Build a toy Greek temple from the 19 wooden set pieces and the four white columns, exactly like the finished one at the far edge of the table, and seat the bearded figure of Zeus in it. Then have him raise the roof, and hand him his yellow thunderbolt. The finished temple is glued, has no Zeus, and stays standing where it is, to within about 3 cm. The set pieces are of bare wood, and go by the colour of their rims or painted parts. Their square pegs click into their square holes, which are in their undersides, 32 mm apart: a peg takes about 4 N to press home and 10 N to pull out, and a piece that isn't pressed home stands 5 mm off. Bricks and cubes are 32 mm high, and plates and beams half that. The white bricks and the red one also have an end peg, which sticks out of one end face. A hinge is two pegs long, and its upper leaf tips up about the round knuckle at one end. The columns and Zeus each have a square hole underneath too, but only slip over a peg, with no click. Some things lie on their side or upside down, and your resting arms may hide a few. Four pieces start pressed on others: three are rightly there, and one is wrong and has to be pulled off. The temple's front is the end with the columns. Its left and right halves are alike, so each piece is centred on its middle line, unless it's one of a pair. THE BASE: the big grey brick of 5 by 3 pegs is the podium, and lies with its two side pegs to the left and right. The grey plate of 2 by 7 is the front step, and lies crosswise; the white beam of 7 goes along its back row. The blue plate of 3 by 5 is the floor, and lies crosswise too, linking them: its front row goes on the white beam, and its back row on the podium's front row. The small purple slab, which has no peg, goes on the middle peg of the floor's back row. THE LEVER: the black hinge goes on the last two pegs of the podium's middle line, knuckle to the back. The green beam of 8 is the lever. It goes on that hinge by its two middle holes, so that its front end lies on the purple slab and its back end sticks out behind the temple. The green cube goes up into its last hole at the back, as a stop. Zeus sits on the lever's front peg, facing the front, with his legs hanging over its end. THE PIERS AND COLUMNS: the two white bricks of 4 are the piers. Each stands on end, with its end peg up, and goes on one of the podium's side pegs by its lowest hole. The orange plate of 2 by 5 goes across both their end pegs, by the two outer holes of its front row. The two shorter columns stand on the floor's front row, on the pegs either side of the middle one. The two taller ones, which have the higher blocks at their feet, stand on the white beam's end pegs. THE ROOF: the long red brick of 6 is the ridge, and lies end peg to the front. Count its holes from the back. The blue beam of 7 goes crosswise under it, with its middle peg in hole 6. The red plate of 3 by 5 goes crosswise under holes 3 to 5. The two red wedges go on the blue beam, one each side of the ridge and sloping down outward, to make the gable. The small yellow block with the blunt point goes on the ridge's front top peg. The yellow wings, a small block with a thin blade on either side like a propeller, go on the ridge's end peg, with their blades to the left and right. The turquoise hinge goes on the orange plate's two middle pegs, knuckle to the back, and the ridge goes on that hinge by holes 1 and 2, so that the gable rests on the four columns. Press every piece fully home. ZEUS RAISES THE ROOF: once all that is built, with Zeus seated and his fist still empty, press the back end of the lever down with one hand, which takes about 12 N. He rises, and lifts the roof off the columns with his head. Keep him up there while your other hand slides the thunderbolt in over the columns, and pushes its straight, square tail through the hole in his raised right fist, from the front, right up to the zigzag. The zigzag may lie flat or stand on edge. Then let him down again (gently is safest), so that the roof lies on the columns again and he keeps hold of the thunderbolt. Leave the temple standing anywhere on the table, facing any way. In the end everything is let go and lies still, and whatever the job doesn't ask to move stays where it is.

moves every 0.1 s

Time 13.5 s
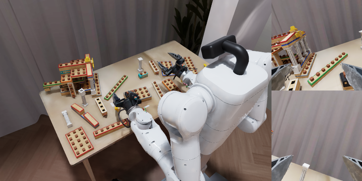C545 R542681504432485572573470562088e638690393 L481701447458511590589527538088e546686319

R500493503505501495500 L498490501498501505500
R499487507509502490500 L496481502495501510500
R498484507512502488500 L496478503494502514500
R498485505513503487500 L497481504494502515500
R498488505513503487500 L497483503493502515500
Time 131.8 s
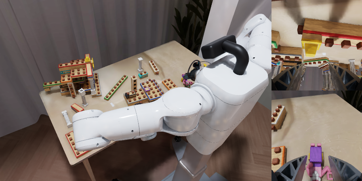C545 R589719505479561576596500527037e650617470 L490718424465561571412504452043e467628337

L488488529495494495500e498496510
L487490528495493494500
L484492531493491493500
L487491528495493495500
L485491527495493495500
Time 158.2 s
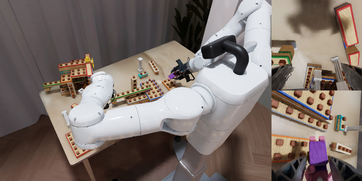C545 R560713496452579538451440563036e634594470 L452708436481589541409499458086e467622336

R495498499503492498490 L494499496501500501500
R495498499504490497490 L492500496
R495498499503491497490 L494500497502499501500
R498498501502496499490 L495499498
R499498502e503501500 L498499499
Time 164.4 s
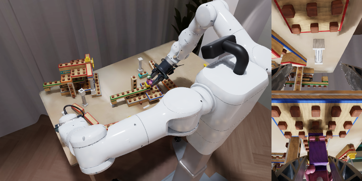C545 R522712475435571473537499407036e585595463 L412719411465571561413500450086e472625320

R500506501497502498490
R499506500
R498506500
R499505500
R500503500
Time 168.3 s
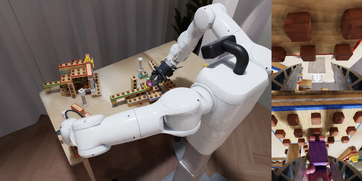C545 R522716475436572473535496406036e585599465 L409734415464571560414499449052e468631334

hold
hold
hold
R500500500500500501514 L500500500500500500460
R500500500500500501512 L500500500500500500460
R500501500500500500510 L500500500500500500462
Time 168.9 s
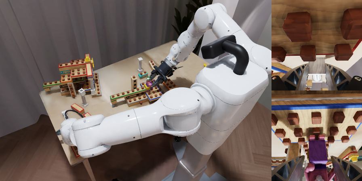C545 R522716475436571473535496407046e585599465 L409734415464571560414499449028e468631334

L500500500500500500473
L500500500500500500473
L500500500500500500473
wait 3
R504491501
R507482503
R508476506500502500500 L500484500500499498490
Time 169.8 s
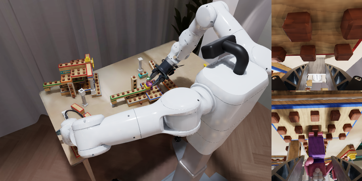C545 R523712476435571473535496406047e587596464 L409734415465572560414500449028e469631333

R509477508 L501467500501499497490
R509480508500504500500 L501459504502499496490
R507483509501505500500 L506461506502498493490
R507484508501505500500 L506461508502498493490
R504490505 L503476506502499496490
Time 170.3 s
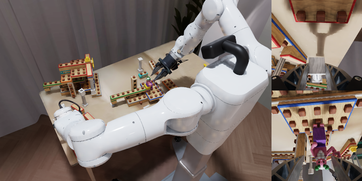C545 R527703479434571477529496404047e591588463 L411716416470574560416509446028e471625324

R504494508500504500500 L504476506502498495490
R504496512500507500500 L508470504501497492490
R504495516500509500500 L506459508502497493490
R503497509500505499500 L504475506501499496490
R503498509500505499500 L504476505501498496490
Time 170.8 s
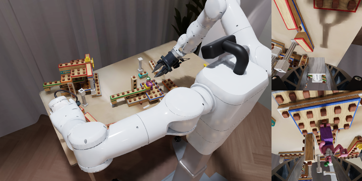C545 R528702484432572483520496402047e593586463 L413704418475576560420518443028e472623320

R503498513500507500500 L507471504501497492490
R503497515501509500500 L507460508502497492490
R502498509501505500500 L503475505501498496490
R502499508500505500500e506499502 L504476505501498495490
R503500512500507500500 L508471504500497492490
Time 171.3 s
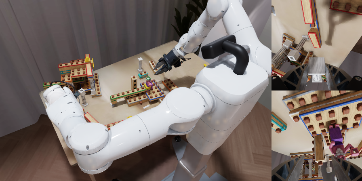C545 R530702491431572493507497400047e595585463 L417690419483579558427530439028e473621319

R502499513500508500500 L507460508501496492490
R500499507500505500500 L504476505501498495490
R500499508500505500500 L507478507501498495490
R500500511500507500500 L512473507499496492490
R501500513500508500500 L514464512500497492490
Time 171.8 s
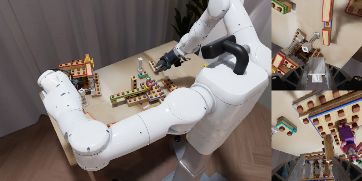C545 R530702497431572502495497400047e597585463 L422676422491581557436540434028e473619320

R501501512500508500500 L518468513500497491490
R501501512500509500500 L521472514499496491490
R501502511500509500500 L523473515499496491490
R501502511500508500500 L525478517499496491490
R500502511500508500500 L526484518499496491490e496499511
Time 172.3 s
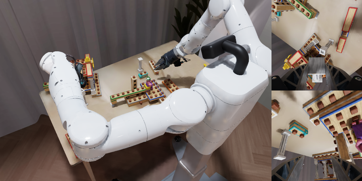C545 R531703504432572513479498402047e597586464 L434664430502583555450549428028e471616324

R500503511500508500500 L529486518499497491490e496500512
R500503511500508500500 L530490519498496491490
R501503511500508500500 L531493520498496491490
R501503511500508501500 L532496519498496490490
R500502506500505500500 L518498510498498494490
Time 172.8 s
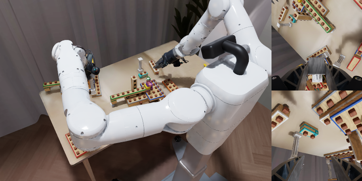C545 R532704510434572523465498406047e598587465 L449661439513584553465554423028e469615331

R500502506500505500500 L518499511498498495490
R500502509500507500500 L525499515497496492490
R500503510500508500500 L532500519497496491490
R499502506500504500500 L518500511498498495490
R499502506500504500500 L518501510497498495490
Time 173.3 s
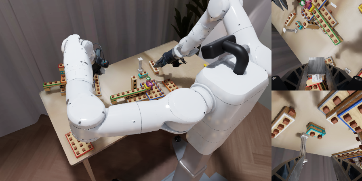C545 R532705514437572530455499411047e597588465 L460660446520584550477554419028e468613337

R500502510500507500500 L525501514496496492490
R500502511500508500500 L532500518496496490490e497504519
R500501506500505500500 L518501510498498494490e498505511
R500502506500505500500e504503503 L519499512498498495490
R500503509500507500500e503504504 L525498516497496492490
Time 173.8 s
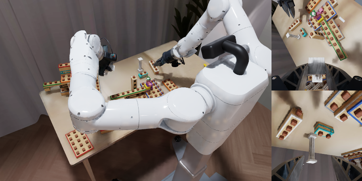C545 R533706519442572538445500417047e597589466 L473660453529583547490551415028e467613344

R499503510499508501500 L532499519496496491490
R499502506499505501500 L517500510497497495490
R500502507500505500500 L518499511497498495490
R501502510500507500500 L525499515496496493490
R499503511500508500500 L532500519495496492490
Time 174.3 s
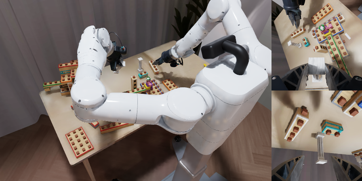C545 R533707524446571544436499423047e598590467 L484661460535583544501546411028e467612352

R499502506500504500500 L518499511498498495490
R498502505500504500500 L517499511498498495490e501505514
R500503509500507500500 L524499516496496492490
R499503511500508500500 L533499520495496491490
R499502506500504500500 L517499512497498496490
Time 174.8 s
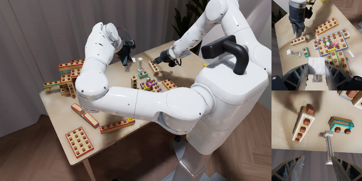C545 R534708529452571551427499432047e596593468 L498661468544581540513538408028e468613363

R498502506500504500500 L517501511497498496490
R500504510500507500500 L524503515496496493490
R499504512500508500500 L532504519495497492490
R498502506500504500500 L517502511497498496490
R498502506500504500500 L516505511497498496490
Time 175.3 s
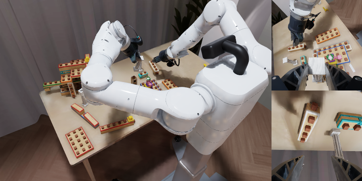C545 R534710534457571556420500439047e595595468 L509663474549579536520530407028e470614371

R499504510500507500500 L523509515495496493490
R499504512501508500500 L530512518494497492490
R499505512500508500500 L525516517495497493490e509517522
R498506512500508500500 L522521515495496494490e509521520
R498506513500508500500 L521524513494496493490
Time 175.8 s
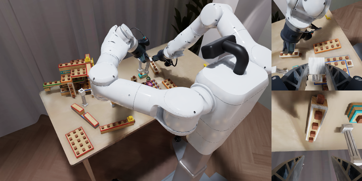C545 R535712541467571562412500453047e592600469 L522672482558575531530516406028e475622383

R498508511500507500500 L519526512495497493490
R498510512501507500500 L516529511495497494490
R498511510500507500500 L513527509495497495490
R497507505500504501500 L509517506496498497490
R497506504500503501500 L503515503497499498490
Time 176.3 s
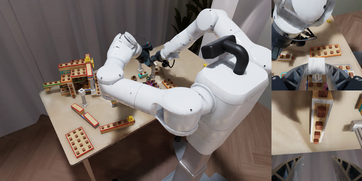C545 R535716546474571566407500463047e590606469 L529683486563573528535506406028e479629390

R498507504 L502516502498499498490
R497507503500502500500 L503517501498499498490
R498506503500503500500 L503513502499499498490
R497505502 L502510501
R498504501 L501509501499500499490
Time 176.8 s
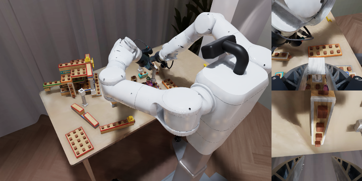C545 R535719548477570567406500467047e588610470 L530690487565571527537502407028e481632391

R498504501500501500500 L501507501
R498504501 L501507501499499499490
R497503500500502500500 L501507500
R498503500 L501507500499500499490
R497502499 L501504500
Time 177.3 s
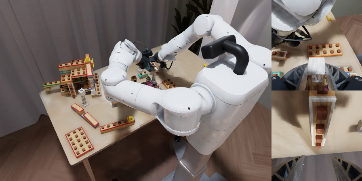C545 R535720549479570568405501470047e587612470 L531694487565571526537500407028e482634393

hold
hold
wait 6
L501503501
L502506501
L502508501501500500490
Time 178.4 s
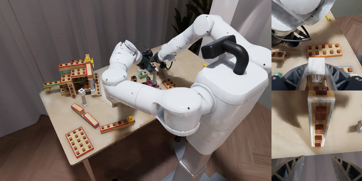C545 R535721549479570568405500470047e587613469 L532695488566571526537500407028e483635393

L500505501
L499506500
L499507501
L499507500
L499503501
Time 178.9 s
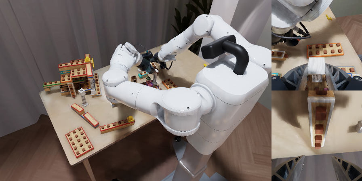C545 R534721549479570568405500470047e587613469 L532697488566570527537501407028e483636393

hold
hold
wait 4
L500503500
L500506500
L500506500
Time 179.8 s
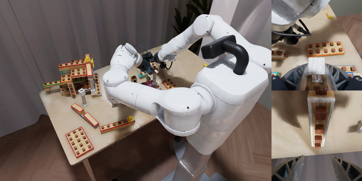C545 R534721549479570568405500470047e587613469 L532699488566571527537501407028e484637393

L499505499
L499504499
L499505499499500501490
L500500500500500500490
hold
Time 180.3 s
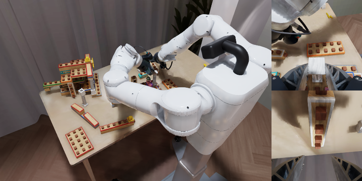C545 R534721549479570568405500470047e587613469 L532700488566570527537501407028e484637393

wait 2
R497510505500500500508
R494518509500500500508
R496517507499500500505
R498514506
R499512506
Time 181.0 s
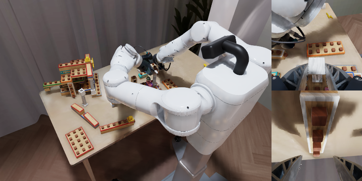C545 R532727553478571567405500469055e586621469 L532700488566570527537501407028e484637393

R499514504
R500509502
R500506502
R499506503
R499508503
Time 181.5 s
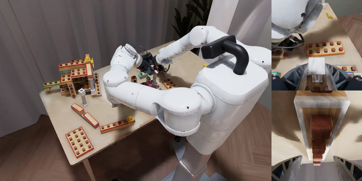C545 R532731554478571567405500469055e585626469 L532700488566570527537501407028e484637393

R500508502
R500507502
R499506502
R499504501
hold
